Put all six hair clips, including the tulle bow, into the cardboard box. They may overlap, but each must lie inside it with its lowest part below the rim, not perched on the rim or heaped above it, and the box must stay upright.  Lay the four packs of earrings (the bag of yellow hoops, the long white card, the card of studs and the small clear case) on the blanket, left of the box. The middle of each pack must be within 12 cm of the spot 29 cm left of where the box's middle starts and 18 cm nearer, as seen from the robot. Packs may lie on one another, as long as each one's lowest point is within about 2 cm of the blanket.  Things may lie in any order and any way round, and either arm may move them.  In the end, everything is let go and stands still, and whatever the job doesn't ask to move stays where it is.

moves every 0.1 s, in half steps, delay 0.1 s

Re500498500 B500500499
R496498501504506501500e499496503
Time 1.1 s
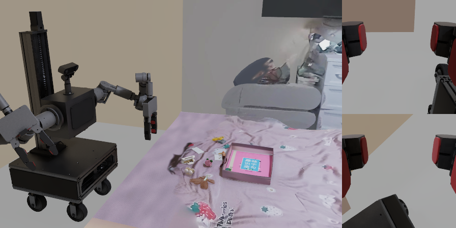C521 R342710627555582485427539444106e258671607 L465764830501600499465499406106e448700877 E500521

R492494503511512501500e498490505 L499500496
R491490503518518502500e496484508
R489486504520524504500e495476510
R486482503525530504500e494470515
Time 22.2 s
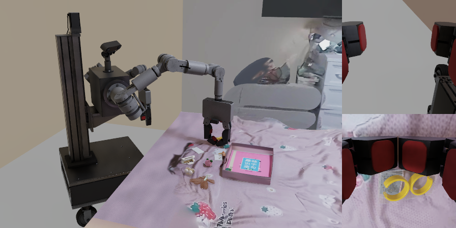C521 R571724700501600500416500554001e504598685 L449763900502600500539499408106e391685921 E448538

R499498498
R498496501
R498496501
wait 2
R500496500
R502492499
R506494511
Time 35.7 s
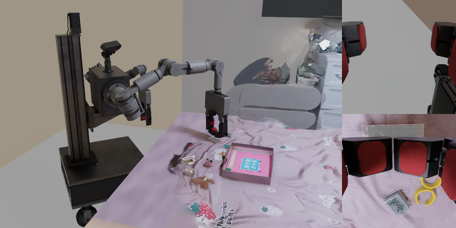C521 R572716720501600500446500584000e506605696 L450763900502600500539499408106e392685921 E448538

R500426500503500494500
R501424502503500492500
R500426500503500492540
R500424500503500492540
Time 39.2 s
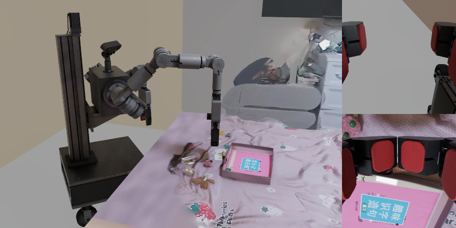C521 R562705658500600500512500599001e494588661 L450763900502600500539499408106e392685921 E448538

R504520495500498500500
R506524494
R506518494
R507518496500498500500
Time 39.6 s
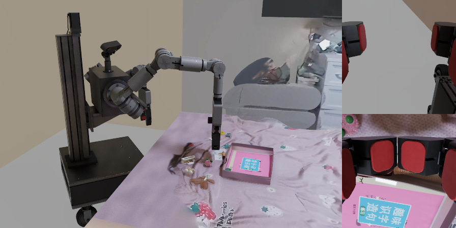C521 R563710657500600500511500599001e495589661 L450763900502600500539499408106e392685921 E448538

R507524496
R506520494
R503520496
R504524498
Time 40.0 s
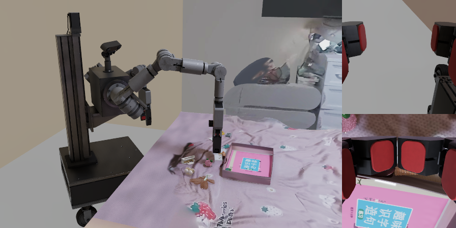C521 R565715656500600500510500599001e497591660 L450763900502600500539499408106e392685921 E448538

R502520499
R502518499
R500520500
R500520500
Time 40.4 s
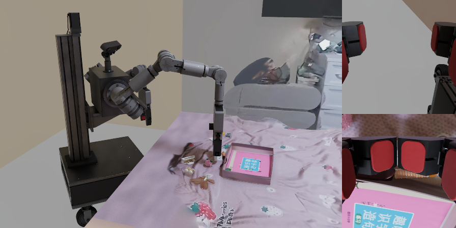C521 R565719656500600500510500600001e498592660 L450763900502600500539499408106e392685921 E448538

R500520500
R500518500
R500514500
R500506500
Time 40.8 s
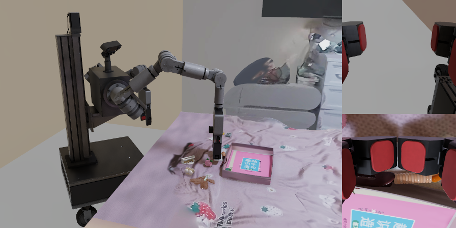C521 R565723656500600500510500600001e499592660 L450763900502600500539499408106e392685921 E448538

hold
R489500506
R479500507499502498500
R475498509499506498500
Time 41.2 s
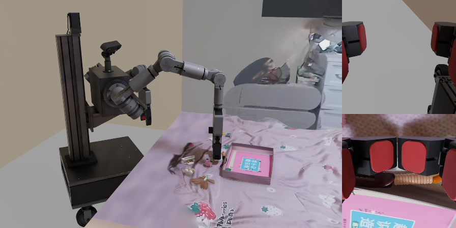C521 R564723656502600499510501599001e497591660 L450763900502600500539499408106e392685921 E448538

R473498510
R476498515500506500500
R478500518500506500500
R478500518503506501500
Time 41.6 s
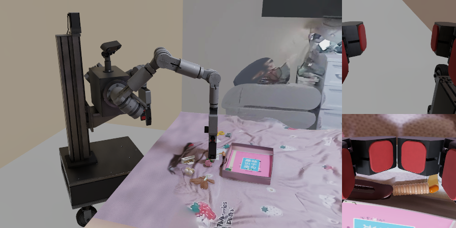C521 R559723659502600499514501599001e493587661 L450763900502600500539499408106e392685921 E448538

R480500517503506501500
R486500521500508500500
R492500527500508500500
R494500531500508500500
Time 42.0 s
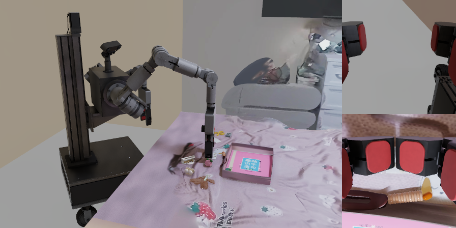C521 R556723662501600499519500598001e491585663 L450763900502600500539499408106e392685921 E448538

R496500527500506500500
R502500526500506500500
R508500528
R510500528500506500500
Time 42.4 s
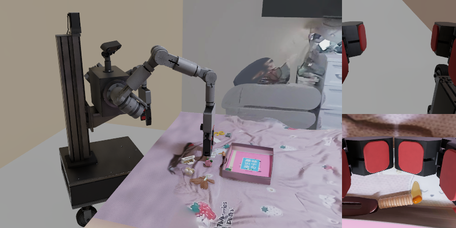C521 R556723667501600499524500597001e491585667 L450763900502600500539499408106e392685921 E448538

R510500527
R510500524500504500500
R513502525500506500500
R514502527
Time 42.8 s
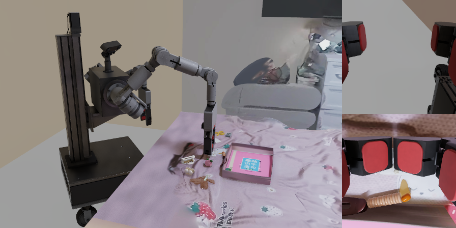C521 R558724672501600499527501596001e493586671 L450763900502600500539499408106e392685921 E448538

R513500525500504500500
R512500523501506502500
R513500525
R513502525500504500500
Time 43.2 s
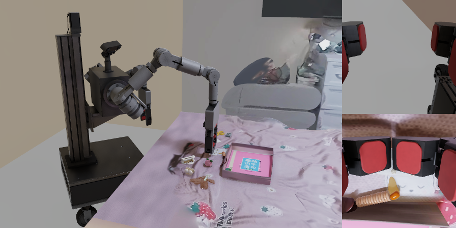C521 R561724677500600499531501595001e496589674 L450763900502600500539499408106e392685921 E448538

R515502524500506500500
R515500524
R515502524500504500500
R515500524500506500500
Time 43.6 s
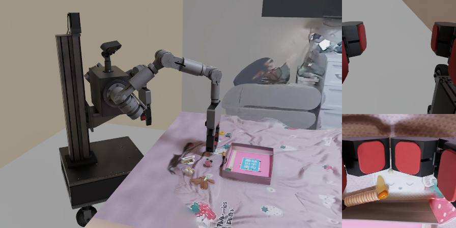C521 R564724682500600499534501594000e499591677 L450763900502600500539499408106e392685921 E448538

R514500522
R514502522500504500500
R517502523500506500500
R518502525
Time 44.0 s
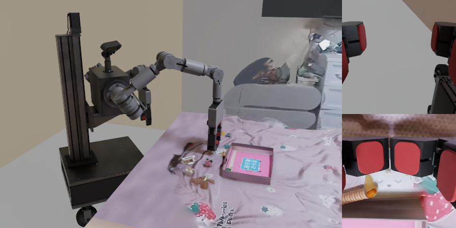C521 R567724687500600499538501592000e501594680 L450763900502600500539499408106e392685921 E448538

R517500523500504500500
R516502521500504500500
R516502521500506500500
R518500522
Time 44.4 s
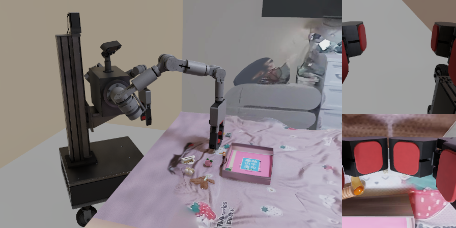C521 R570725690500600499541501591000e504598683 L450763900502600500539499408106e392685921 E448538

R516500521501504502500
R516502521501504502500
R516502521500506500500
R518502522
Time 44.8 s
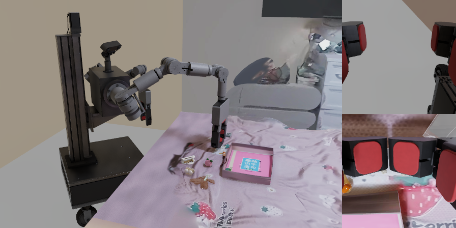C521 R575725695500600499544501590000e508603686 L450763900502600500538499408106e392685921 E448538

R516502521500504500500
R515502519502504499500
R516502521501506497500
R518500525500506496500
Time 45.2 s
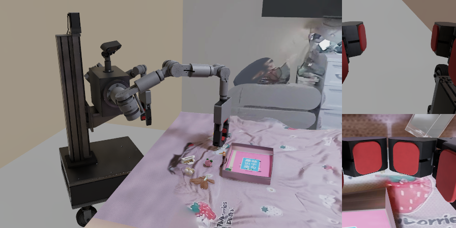C521 R579725700502600499548500588000e510606688 L450763900502600500538499408106e392685921 E448538

R517500523500504496500
R518498522502504495500
R518500522502504495500
R518500522503504494500
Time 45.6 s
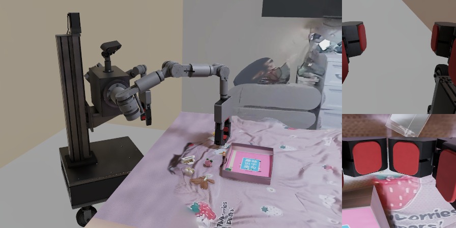C521 R583724704506600500550497586000e510608690 L450763900502600500538499408106e392685921 E448538

R517498520503504496500
R518498522503506496500
R517502523502506495500
R518498522503504494500
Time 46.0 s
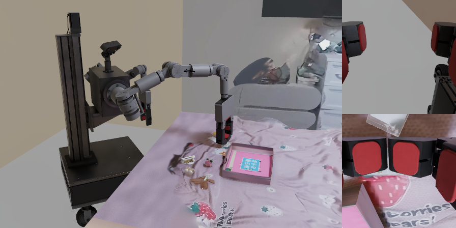C521 R587724708509600501553494584000e510608692 L450763900502600500538499408106e392685921 E448538

R518498522503504494500
R509496513
R503494505
R500460500
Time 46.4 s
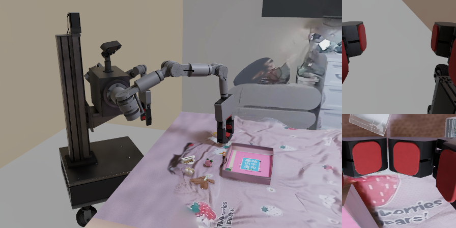C521 R589724711512599503555491583000e508606693 L450763900502600500538499408106e392685921 E448538

R500424500501500497500
R500408500501500493500
R501404502502500490500
R501402502503500489540
